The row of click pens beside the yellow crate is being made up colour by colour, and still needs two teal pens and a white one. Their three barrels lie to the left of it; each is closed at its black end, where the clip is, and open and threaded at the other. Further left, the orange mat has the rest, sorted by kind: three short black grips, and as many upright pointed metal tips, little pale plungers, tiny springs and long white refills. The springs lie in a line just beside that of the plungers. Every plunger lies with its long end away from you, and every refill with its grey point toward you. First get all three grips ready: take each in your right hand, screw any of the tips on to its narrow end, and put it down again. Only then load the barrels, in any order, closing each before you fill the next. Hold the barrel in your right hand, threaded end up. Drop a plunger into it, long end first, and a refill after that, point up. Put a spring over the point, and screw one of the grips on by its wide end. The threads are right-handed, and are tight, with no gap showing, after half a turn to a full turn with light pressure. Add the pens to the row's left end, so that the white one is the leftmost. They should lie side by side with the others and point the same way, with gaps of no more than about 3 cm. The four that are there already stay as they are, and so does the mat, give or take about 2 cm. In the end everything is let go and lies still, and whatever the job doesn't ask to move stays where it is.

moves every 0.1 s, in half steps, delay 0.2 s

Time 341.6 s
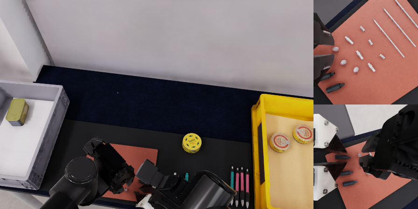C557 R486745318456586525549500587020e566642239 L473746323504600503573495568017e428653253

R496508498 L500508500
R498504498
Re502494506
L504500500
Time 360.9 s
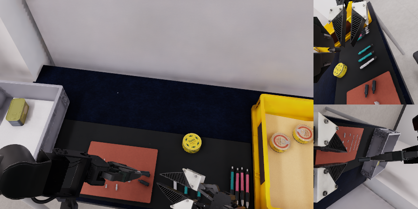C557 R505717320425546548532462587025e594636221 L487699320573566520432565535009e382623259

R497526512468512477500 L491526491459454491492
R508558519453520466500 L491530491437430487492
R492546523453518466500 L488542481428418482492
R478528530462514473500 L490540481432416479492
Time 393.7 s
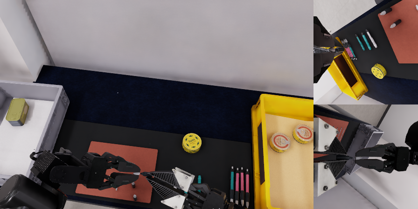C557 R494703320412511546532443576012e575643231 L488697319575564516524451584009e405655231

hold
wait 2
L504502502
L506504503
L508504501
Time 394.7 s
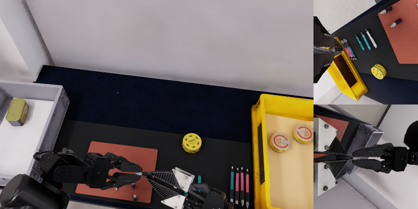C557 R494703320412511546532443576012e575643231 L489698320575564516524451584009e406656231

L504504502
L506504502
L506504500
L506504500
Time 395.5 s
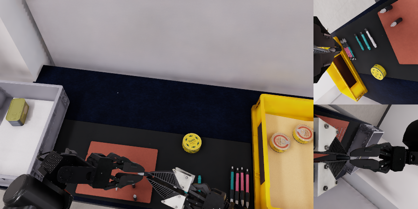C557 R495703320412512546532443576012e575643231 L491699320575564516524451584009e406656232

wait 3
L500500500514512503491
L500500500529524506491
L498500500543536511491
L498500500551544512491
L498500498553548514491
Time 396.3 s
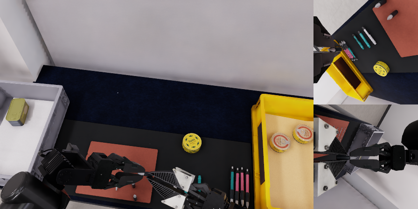C557 R495703320412512546533443576012e575643231 L491699320575564517541434563009e403653237

L498500500553548514491
L498500500555548512491
L498500500555546512491
L498500500553546514491
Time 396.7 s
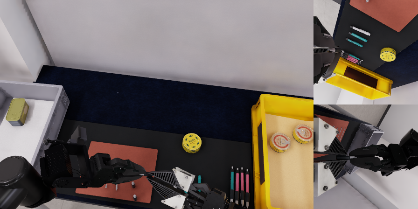C557 R495703320412512546532443576012e575643231 L491700320575564517562423515009e398648245

L498498500555548514491
L498496502555548514491
L498496502555546514491
L498498502557546513491
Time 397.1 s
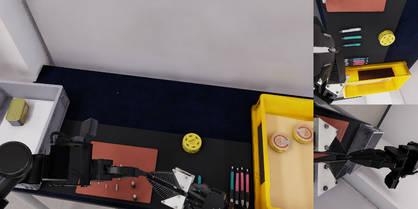C557 R495703320412512546532443576012e575643231 L491700320575564516565431469009e395643249

L500498500557546513491
L500498500555548514491
L500498500555548514491
L502500502557546511491
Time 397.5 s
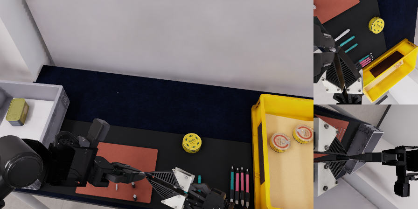C557 R495703320412512546532443576012e575643231 L490700320575564516552458426009e389638251

L502500500557546511491
L500500498555548514491
L500500498555548514491e488490499
L500500498555546512491e492492497
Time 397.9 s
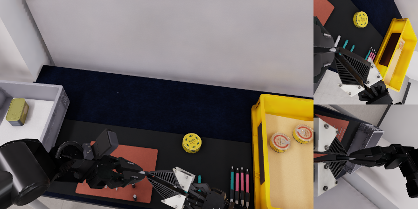C557 R495703320412511547533443576012e575643231 L491700320575564517523498403009e385633252

L500500498553546512491
L498500498553546512491
L500498500555546512491
L500500498555546512491
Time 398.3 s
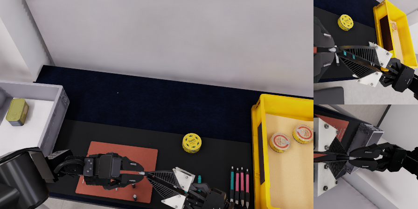C557 R495703320412511546533443576012e575643231 L491700320575564517484542411009e384631253

L500500500500500500491
L500500500500500500491
L500500500514510503491
L500498500508506501492
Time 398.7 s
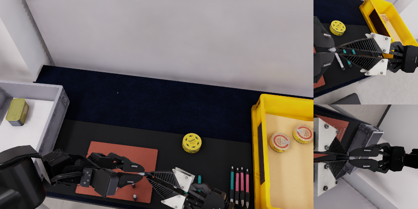C557 R495703320412511546532443576012e575643231 L491700320575564517474552419009e383630254

hold
hold
hold
hold
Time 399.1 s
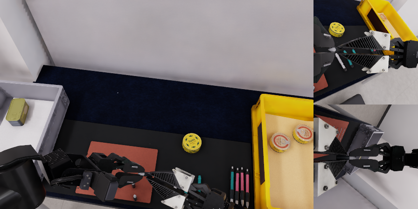C557 R495703320412512546532443576012e575643231 L490700320575564517471554421009e383630254

R500500500500500500515
R502500500500500500515
R502500500500500500514
R506504502500502498508
R520502496 L496498500482484495492
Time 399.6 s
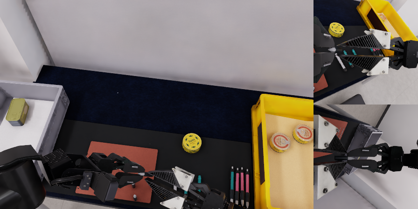C557 R494702319412511545532443576023e575643231 L491700320575564517471555421009e383630254

R533500487e517498489 L494496500463468491492
R551506486492508499500 L488496497441450487492
R559508487484516497500 L486494495422436482492
R563520487471526494500 L486508497422426484492
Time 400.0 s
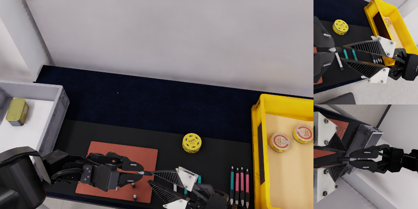C557 R498701319413512547534444576026e581642226 L489699320575564517494533406009e383631253

R563526485463532493500 L492522501429422488492
R555528487457538493500 L498558498437416491492
R550532496451542492500 L498586504445408494492
R544530498449544492500 L500610498449404494492e592602420
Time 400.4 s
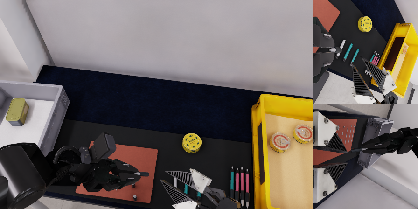C557 R510706320427528562550461577026e595637212 L487704322569567526550482415009e389639247

R540524503451546494500 L498614500453400494492e615602406
R539522507451546494500 L500598502450400502492
R535520511451544494500 L502582504447406508492
R534514521453544492500 L513552513439412517492
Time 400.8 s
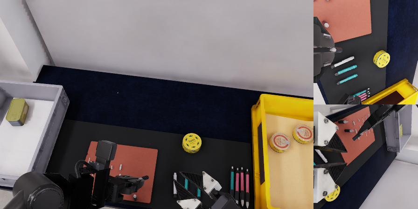C557 R521716321455560566577489563026e600633209 L488727323540581543592462487009e414655237

R527506530455544494500 L515542511432414524492
R523506532455546496500 L522528520436422523492
R523508534455548496500 L523530514441434519492
R519512533454546496500e376536604 L503536510461458517492
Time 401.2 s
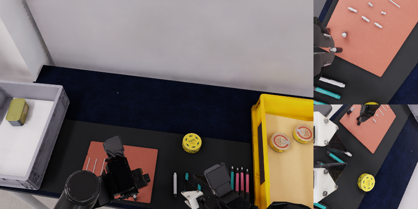C557 R530722323478582554592499539026e592637219 L491734324511598519586482548009e438657243

R513512533454546498500e373510619 L497534508479478514492
R504520530458542499500 L498530498489490507492
R502526528462538499500 L494518502
R506534522470530498500 L498510500
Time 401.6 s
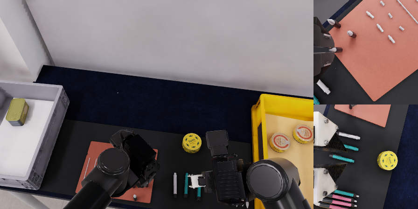C557 R539729326498597524600502502026e571638241 L492740326500600500574500567009e444649259

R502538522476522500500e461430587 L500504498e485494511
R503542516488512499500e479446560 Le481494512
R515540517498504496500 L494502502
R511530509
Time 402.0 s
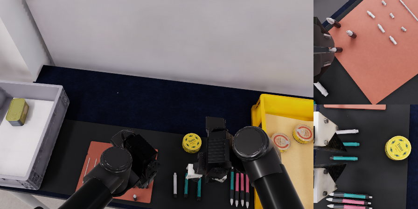C557 R539737328500599510599501489026e562632253 L492741325500600499574501567009e444647262

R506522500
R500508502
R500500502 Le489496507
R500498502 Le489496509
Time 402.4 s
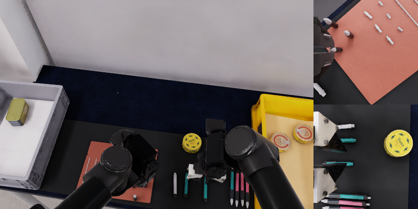C557 R540742329501599511599501488026e560628257 L492741326500600499574500568009e443647263

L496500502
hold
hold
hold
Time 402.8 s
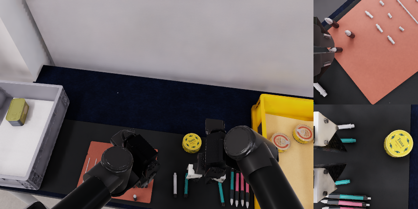C557 R540742329501599511599501488026e560628257 L492741326500600500574500567009e442646263

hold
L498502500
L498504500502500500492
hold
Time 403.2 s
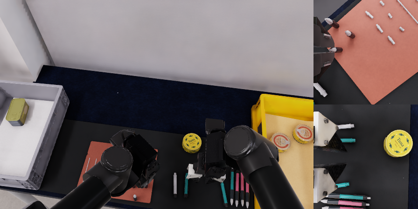C557 R540742329501599511599501488026e560628257 L492741325500600499574501567009e442646263

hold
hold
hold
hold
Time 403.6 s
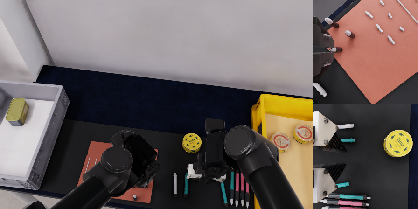C557 R540742329501599511599500489026e562628257 L492741325500600500574500567009e442647263

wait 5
R526494494500494500500 L500502500502500500518
R549488488500488500500 L500502500502500500518
R589488481500482498500 L500502498500500500515
R608490473500478496500 L502498500500500500506
R603498478500482496500 L502482500e481494512
R581504487500488496500 L502468500e471494512
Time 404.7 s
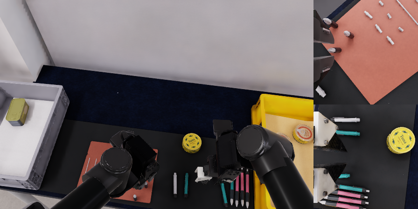C557 R551740325499599510600501502026e569627255 L492741326500600500574500567024e440647263

R546510494500494498500 L476462506517518509500
R518512501 L462464501529532512500
R504508504 L443478489540544517500
R502504500 L441484485548552518500
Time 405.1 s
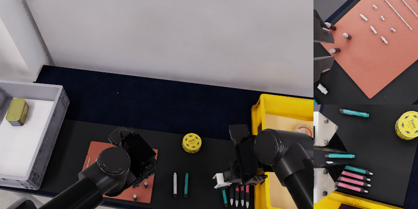C557 R562742324499599510600500508026e575626253 L485734327494599515583496556024e427648261

R496500502 L436494481550556518500
R496500502 L436500477550558520500
R496500502e508492503 L442514479542550519500
R496500502e508490503 L454526478533542515500
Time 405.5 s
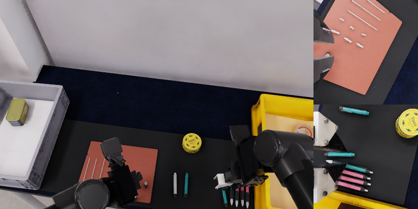C557 R561742324499599510600500508026e576625253 L470733327494585553598496519024e408648253

R510498503 L471538484521526508500
R506498503 L481548486508512505500
L492538495
R498502496 L498526496
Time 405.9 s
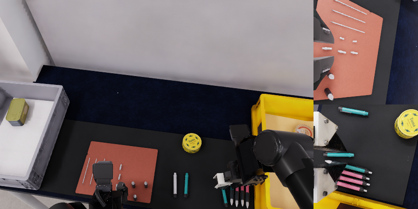C557 R562742324499599511600500508026e576625254 L465739325499576565600500502024e400647248

L502512498
L500504498
hold
hold
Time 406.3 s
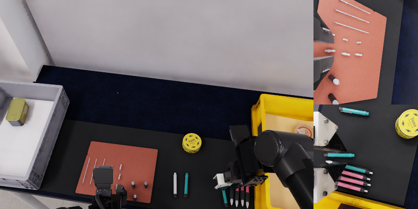C557 R561742324499599510600500508026e576625254 L465742324499576565600500502024e401648247

R496508498500500500494 L502508500500500498489
R492516497500500500494 L504516500500500498489
R489526493500500500495 L502522500498500500491
R485530491 L502524500
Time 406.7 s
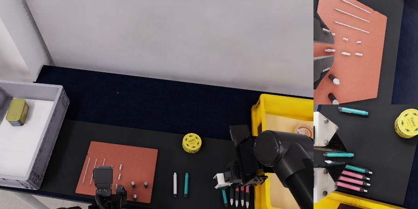C557 R562743324500599511600500507023e576625254 L465743324499576565600500502018e402649247

R489528491 L500520500
R491524493 L500516500
R494516495 L500512500
R494510497 L500510498
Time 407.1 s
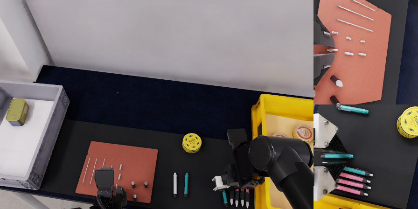C557 R561748323500599511600500507021e574626254 L465748325499577564600500502014e404650247

R494506498 L500504498
R496504498
R496502500
R496500500
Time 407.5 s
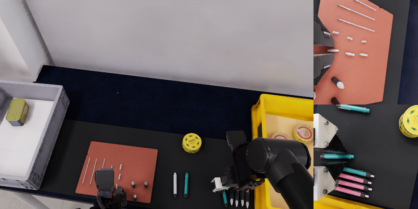C557 R560749323499599510600500507021e573626254 L465748324499577564600500502014e405650247

R496500500
R496500498
hold
hold
R500504496
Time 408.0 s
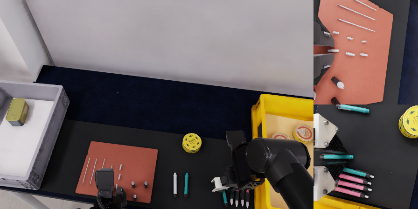C557 R560749323499599511600500507021e573626254 L465748324499577564600500502014e405650247

R500506496
R500506498
R500506500
R500504500
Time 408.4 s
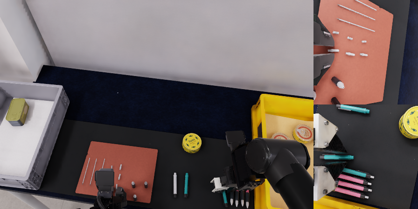C557 R560750323499599510600500507021e573626254 L465748324499577564600500502014e405650247

R500502502
R500502502
R500504502
R500504502
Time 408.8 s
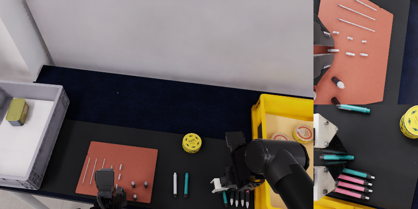C557 R560750323499599510600500507021e572626254 L465748324499577564600500502014e405650247

R500504502
R500504502
R500500500
hold
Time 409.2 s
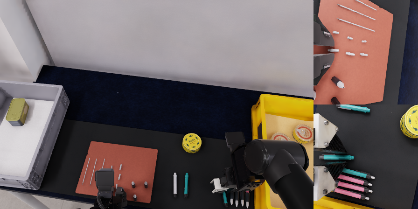C557 R560751323499599510600500507021e572626255 L465748324499577564600500502014e405650247

hold
hold
hold
hold
